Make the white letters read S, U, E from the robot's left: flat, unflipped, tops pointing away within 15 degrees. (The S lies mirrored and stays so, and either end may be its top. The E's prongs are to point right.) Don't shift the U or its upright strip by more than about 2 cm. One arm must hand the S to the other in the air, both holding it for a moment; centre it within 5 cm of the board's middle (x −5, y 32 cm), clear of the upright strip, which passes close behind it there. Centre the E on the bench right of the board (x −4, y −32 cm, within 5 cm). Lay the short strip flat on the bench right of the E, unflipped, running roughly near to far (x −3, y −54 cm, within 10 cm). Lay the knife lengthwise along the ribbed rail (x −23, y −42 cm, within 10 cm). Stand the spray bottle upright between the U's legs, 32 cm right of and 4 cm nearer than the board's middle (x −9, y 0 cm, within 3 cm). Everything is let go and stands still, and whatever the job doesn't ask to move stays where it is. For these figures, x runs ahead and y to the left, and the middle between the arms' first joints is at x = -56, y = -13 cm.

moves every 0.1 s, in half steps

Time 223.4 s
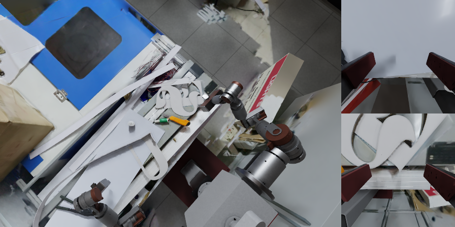C581 R560802323480597516569502572084e624788287 L398798186501600500568499574084e438775139

R487492515496492499488
R478486532492482497488
R461472554487472496495
R451466570483464494500
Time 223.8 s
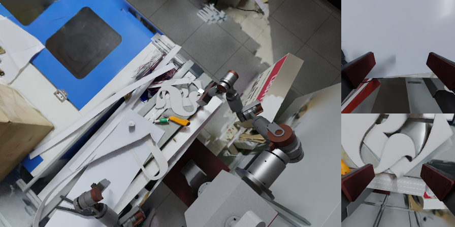C581 R553798331480598505556508583074e616782298 L398798186501600500568499574084e438775139

R442470581482462495500
R441478585480460494500
R439486587483462494500
R438494588483464494500
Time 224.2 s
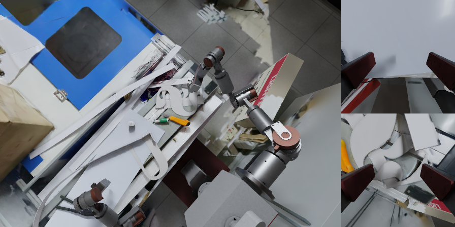C581 R539794349485598485527519594073e601765316 L398798186501600500568499574084e438775139

R443504580483468494500
R449506574486472494500
R462504559490478496500
R475504541492486497500
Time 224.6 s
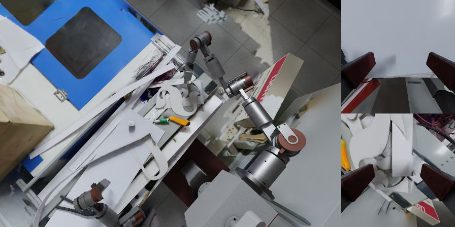C581 R528795363492596473508528596073e588747327 L398798186501600500568499574084e438775139

R490502521496494499500
R501502507
R507504502
R507504502
R506506500
R506506500
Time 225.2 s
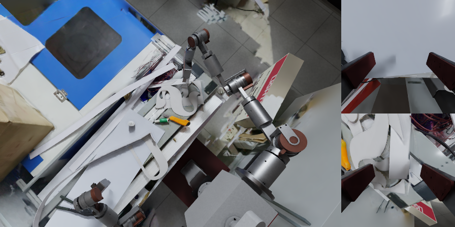C581 R527795364492596472506528596073e585743328 L398798186501600500568499574084e438775139

R506502500
hold
hold
hold
R501528496501504499500
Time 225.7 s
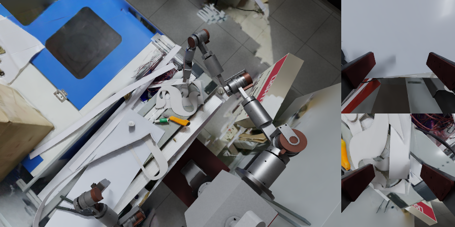C581 R527796364493596472507528596073e586744328 L398798186501600500568499574084e438775139

R502554493503508497500
R500554489
R500544489
R500534492
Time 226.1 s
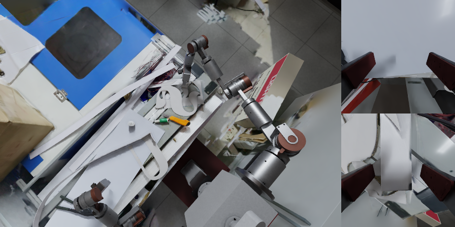C581 R528806363493596474511527596073e587749325 L398798186501600500568499574084e438775139

R499526493
R499514496
hold
hold
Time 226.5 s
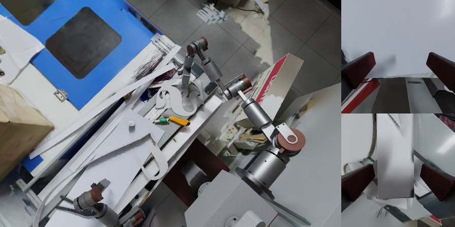C581 R527809362493596474511527596073e587750324 L398798186501600500568499574084e438775139

hold
R500500500501500499460
R500500500501500499460
R500500500500500500460
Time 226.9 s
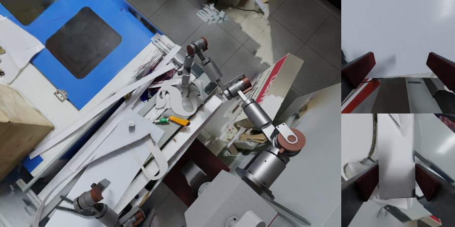C581 R527809362493596474511527596051e587750324 L398798186501600500568499574084e438775139

R500500500500500500460
R500500500500500500460
R500500500500500500460
R518494499
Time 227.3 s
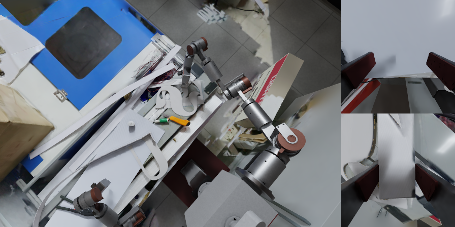C581 R528809362494596474511526596051e588751324 L398798186501600500568499574084e438775139

R537486498
R550484499
R558482500
R541498496503490509490
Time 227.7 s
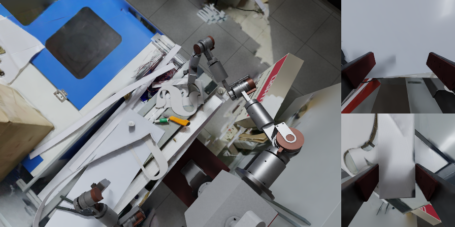C581 R537806361493596475509526596051e596755324 L398798186501600500568499574084e438775139

R521516493505480517490
R506526494508478520490
R493530496508476520490
R490528504511474517490
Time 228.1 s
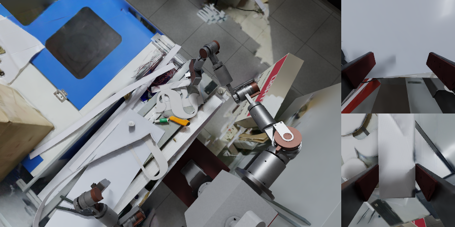C581 R538810361483596478488520597051e604762321 L398798186501600500568499574084e438775139

R488524514514474517490
R488520520514474514490
R488514525515476513490
R488512528515476513490
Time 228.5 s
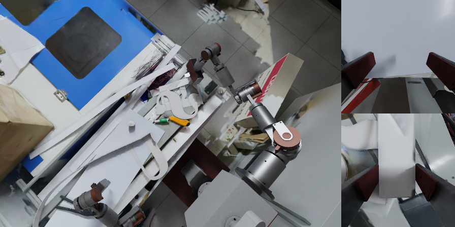C581 R535814365475596485467506594051e608764320 L398798186501600500568499574084e438775139

R490510527514478512490
R494504514507490507490
hold
hold
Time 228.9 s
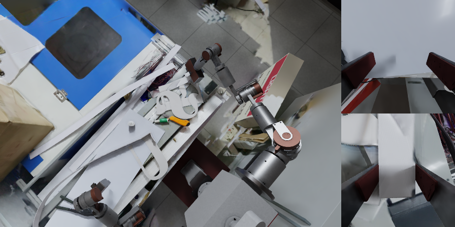C581 R534815368472595488460500592051e609764321 L398798186501600500568499574084e438775139

hold
hold
R501500501500500500534
R500500500500498500534
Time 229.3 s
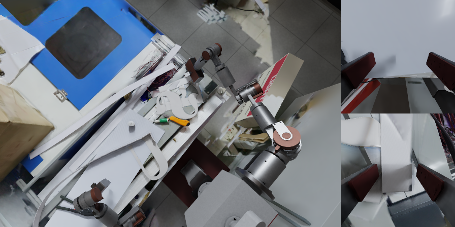C581 R534815368472595488460500592060e609764321 L398798186501600500568499574084e438775139

R500500500500500500524
hold
hold
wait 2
R500478497501494499500
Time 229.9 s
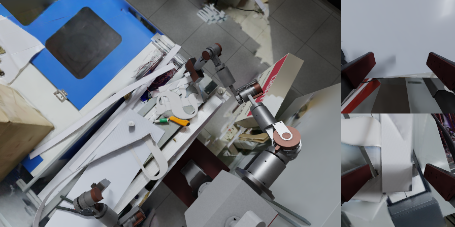C581 R534814368472595488459500591084e609764321 L398798186501600500568499574084e438775139

R500454497501488499500
R479436478506474497500
R461428457509462494500
R442454437511458495500
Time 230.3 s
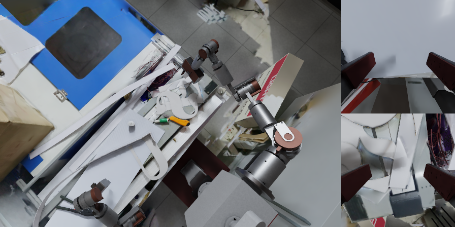C581 R529802361478597487441497580084e603760323 L398798186501600500568499574084e438775139

R429482421511454495500
R425492414510452493500
R424494415510452493500
R425492417511452495500
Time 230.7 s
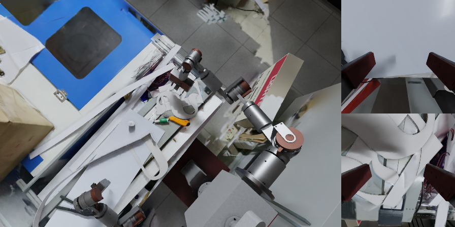C581 R513800343487599489416495553084e589758319 L398798186501600500568499574084e438775139

R425492414511454495500
R425494414510454493500e420490458
R425494417510452493500e417486452
R424496412511452495500
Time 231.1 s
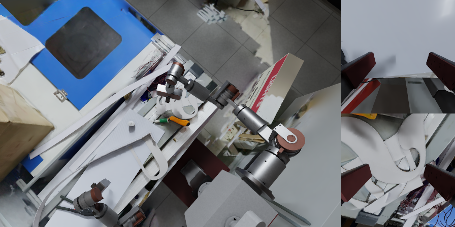C581 R498799325495600494402497519084e574756311 L398798186501600500568499574084e438775139

R424498412511454495500
R445530437509466494500
R461560457506478497500
R483560480503490497500e489522463
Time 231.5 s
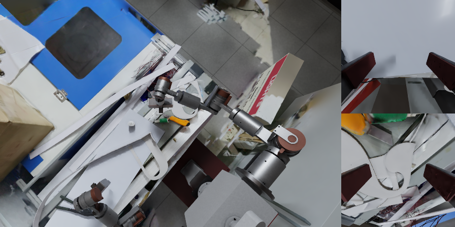C581 R487807314499600500400499497084e565755303 L398798186501600500568499574084e438775139

R497550494e499524470
R500526497
R499506499
R500500500
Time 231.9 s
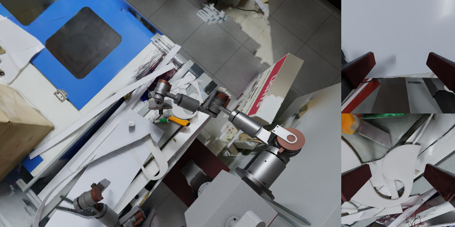C581 R487812313500600500400500496084e564757299 L398798186501600500568499574084e438775139

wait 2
R498510507
R497520517500498500500
R498520513
R500518503
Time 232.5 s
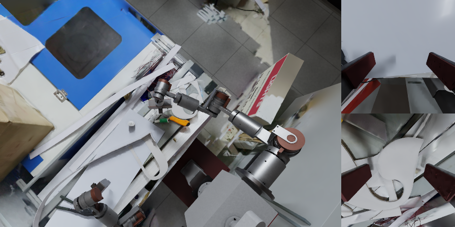C581 R486815315500600500400500495084e564757299 L398798186501600500568499574084e438775139

R500516500
R500514500e499512484
R501508499e499510484
hold
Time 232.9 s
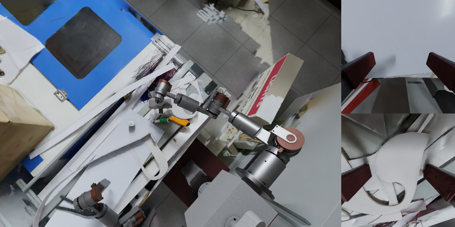C581 R487818315500600500400500495084e564758298 L398798186501600500568499574084e438775139

hold
hold
hold
R500500500499500501460
R500500500500500500460
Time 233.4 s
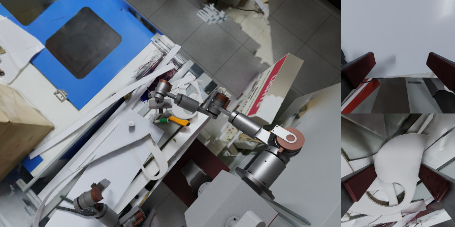C581 R487818315500600500400500495067e564759297 L398798186501600500568499574084e438775139

R500500500500500500460
R500498500500500500460
R500500500500500500460
hold
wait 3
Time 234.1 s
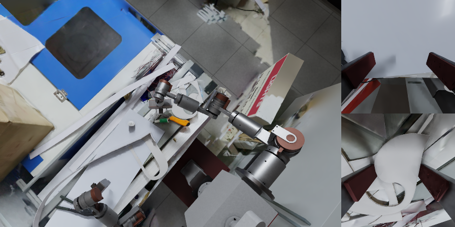C581 R487818315500600500400500495067e564759297 L398798186501600500568499574084e438775139

R500490500 L518492519500498500463
R500482500 L536482537500496500463
R500470500 L558474560500494500482
R500456500500502500490 L574468576500494500500
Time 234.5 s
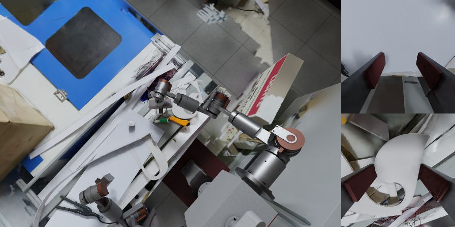C581 R487813315500600500400500495067e563757298 L407794195500600500564500577050e442774149

R497436500500520500490 L581468583500494500500
R496424499500538500490e476480490 L583470586500492500500
R492444491501546501490e475488477 L586474586500494500500e533480560
R486468483499550501490 L586476586500494500500e526476553
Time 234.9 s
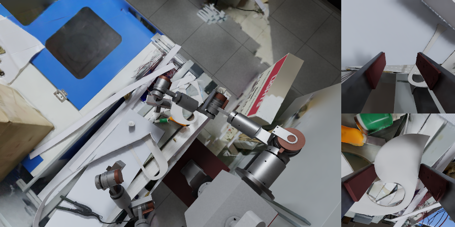C581 R486800314499600500403500525067e559754296 L426788214500600500559500581049e452770164

R485484481500550500490 L585480588500494500500
R483492480500552500490 L585484588500494500500
R483496477500552500490 L581488581500492500500
R485498479500550500490 L576490576500494500500e518472538
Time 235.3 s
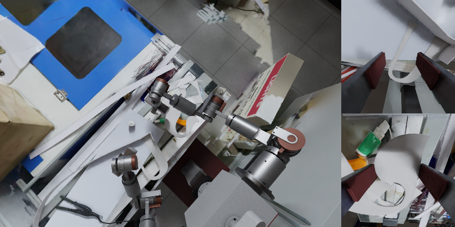C581 R482798310499600500421500562067e555753291 L443785232500600499554501584049e461765176

R482498478500550500490 L558494560500496500500e494476523
R482498478500552500490 L540496542500498500500
R483496477500550500490 L521498522
R483498477500550500490 L506498506e472494494
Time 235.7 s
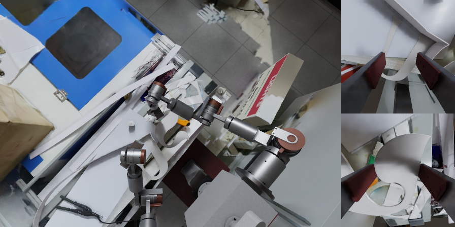C581 R479797305500600500452500588067e552751285 L451784239500600499553501585049e461761179

R482498478500552500490 Le458494488
R482498478500552500490
R482498478500550500490
R483498477500550500490 Le469494491
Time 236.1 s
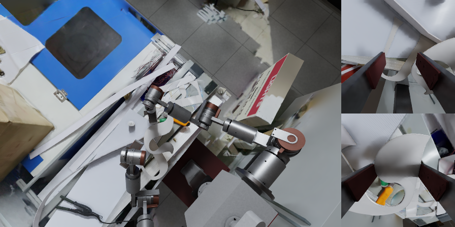C581 R475798301500600500491500600067e548750279 L451784239500600499552501585049e456760178

R482496478500550500490 Le454490486
R482498478500552500490 L496500499
R490498487500528500490
R497500494 Le476494493
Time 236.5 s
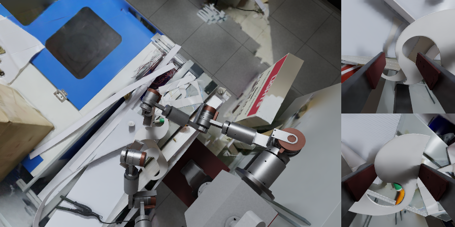C581 R472797297500600500519500598067e546748275 L451784239500600499553501585049e452759177

Le476494493
hold
hold
hold
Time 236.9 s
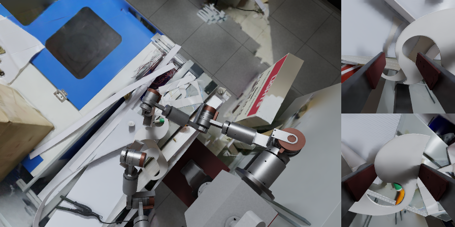C581 R472797297500600500519500598067e546748275 L451784239500600499553501585049e450759177

hold
hold
hold
hold
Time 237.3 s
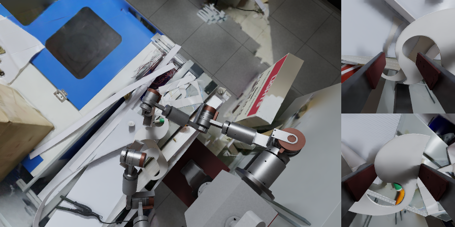C581 R472797297500600500519500598067e546748275 L451784239500600499553501585049e450758177

hold
L496528499
L492554497
L494556497
L499546499e471508473
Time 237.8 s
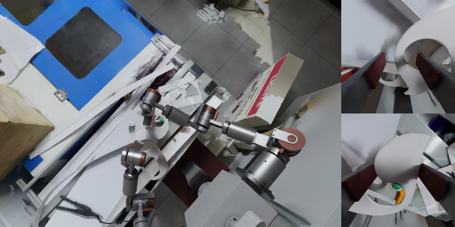C581 R472797297500600500519500598067e546748275 L450793239500600500552500585049e449762173

L499536499e465500475
L497528497
L499514499
L500504500
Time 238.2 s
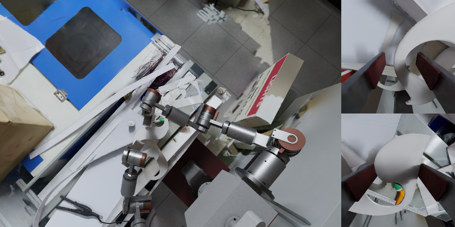C581 R472797297500600500519500598067e546748275 L449798239500600500553500585049e445762170

hold
hold
hold
L500500500500498500460
L500500500500498500460
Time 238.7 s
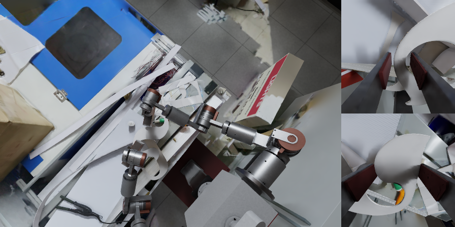C581 R472797297500600500519500598067e546748275 L449798239500600499553501585026e445762170

L500500500500500500470
L500500500500500500479
L500500500500500500479
L500500500500500500479
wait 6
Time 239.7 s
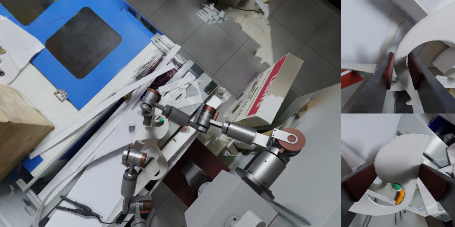C581 R472797297500600500519500598067e546748275 L449798239500600499553500585021e445762170

R500498500500500500514
R500500500500500500513
R500500500500500500507
hold
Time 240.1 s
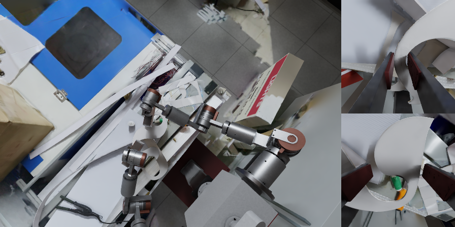C581 R472797297500600500519500598080e546748276 L449798239500600499552501585021e445762170

hold
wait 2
R500476500
R500454500
R527460496500504500500
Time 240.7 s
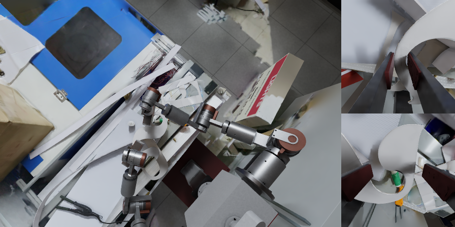C581 R473791297500600500519500598079e546747276 L449798239500600499552501585021e444762169

R552474491500510500500 Le477490494
R567492488500512500500 L493500487e468492484
R572502489500512500500e545558509 L483500474
R572504489500512500500e546554514 L473500454
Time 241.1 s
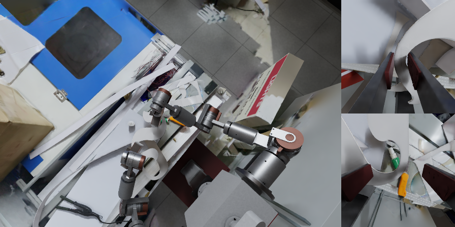C581 R487788294499600500528500596079e553757276 L447798236500600500553500585021e440762165

R574504490500512500500 L461502437
R572504489500512500500 L453502420500502500490
R572502489500512500500 L446502407
R572502489500512500500 L444502401500496500490
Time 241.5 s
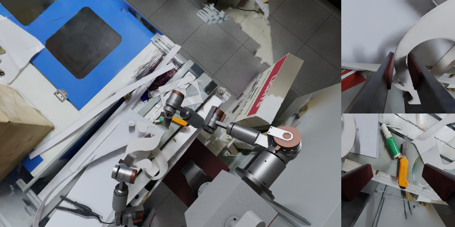C581 R503788292499600500536500593079e561766276 L436798218500600500553500585021e433767151

R572504489499512499500e544536511 L448502400500492500490
R560502490499512499500e538528513 L452504399499484499490
R548500492500508500500 L452504396499478499490
R527518496 L459502397500470500490
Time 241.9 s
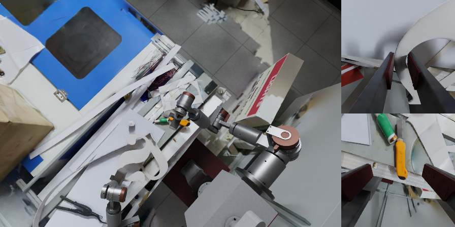C581 R514789290499600500543501590079e568772276 L426798196500600500541500591021e431773134

R508534500 L464504399499462501490
R500538500 L471504406500458500490
R500538500 L475502413500454500490
R501536499 L490506426503450497490e710544648
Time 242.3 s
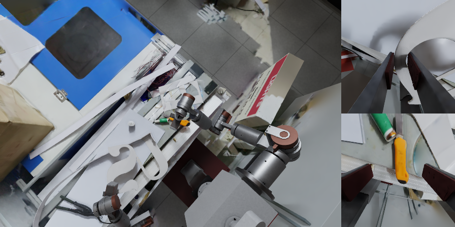C581 R515797290499600500544501590079e572776275 L417798177498600500513500599021e451783137

R501536499 L496506415500442494490e655504629
R500520500e515508510 L486504422500442497490e583482586
R501504499e507500516 L480500444501448501490
L473498451500450503490
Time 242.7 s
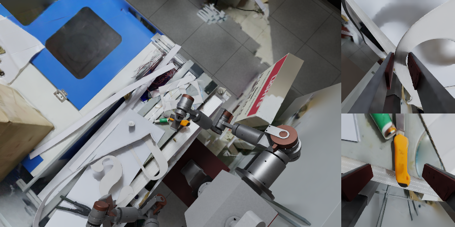C581 R515801290499600499543501590079e575777275 L415800161501600499471501596021e471781155

L470498454500452503490
L468512464501460501490
L471526475503468503490
L482534490503484503490
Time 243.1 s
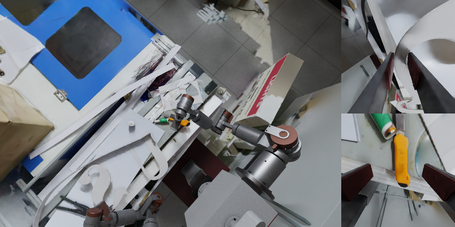C581 R515801290499600499543501590079e575777275 L410804153501600500446501584021e471781156

L490538501
L491522506e506512480
L493502504e496508484
L493496504
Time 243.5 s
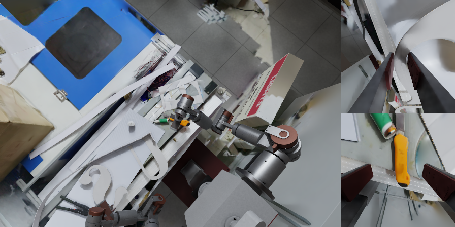C581 R515801290499600499543501590079e575777275 L410809153501600500445501584021e473782153

L491496506
L491496506
L491496506
L494498503
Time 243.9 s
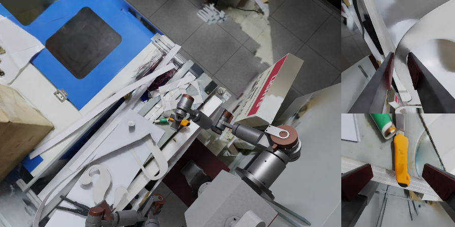C581 R515801290499600499543501590079e575777275 L410808153501600500446500584021e473783153

L497498503
hold
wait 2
R501532510500498500479 L500520500
R501562518500494500479 L500538500
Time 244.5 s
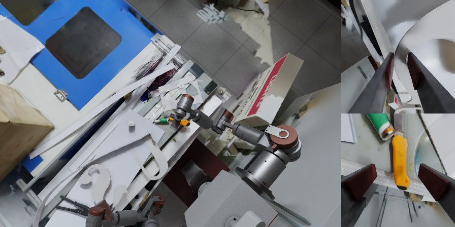C581 R515805292499600500543501590063e577778275 L409810153500600501446500584021e473783152

R503566511500496500492 L500534500
R503562503 L500526500e509514472
R501548499 L501522499e503516466
R501534499 L501518499
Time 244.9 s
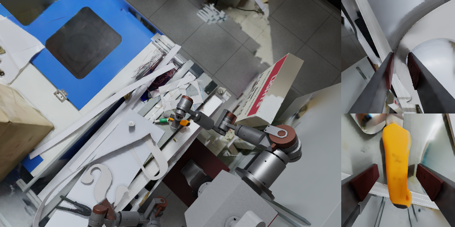C581 R515817292499600500542501591059e582782273 L410816153501600501445500584021e476786148

R501518501 L500510500
R500504500
hold
hold
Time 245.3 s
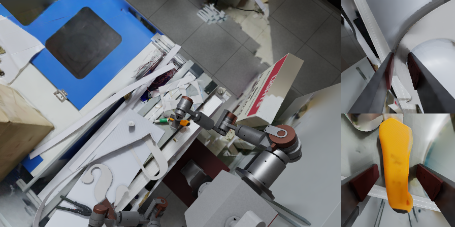C581 R515818292499600500542501591059e583783273 L409817154501600501446500584021e476786147

R500500500500500500460 L500500500500498500524
R500500500500500500460 L500500500500498500524
R500500500500500500461 L500500500500500500514
R500500500500500500462
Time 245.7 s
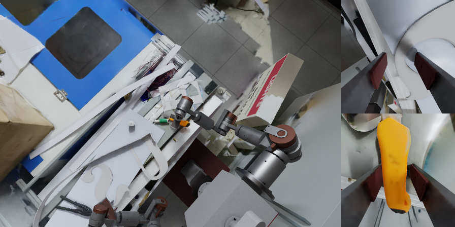C581 R515818292499600500542501591039e583782273 L409817154500600501445500584044e476786147

R500500500500500500462
R500500500500500500462
R500482500 L500476500
R501464501 L500454500
R511458512500478500490 L490444501
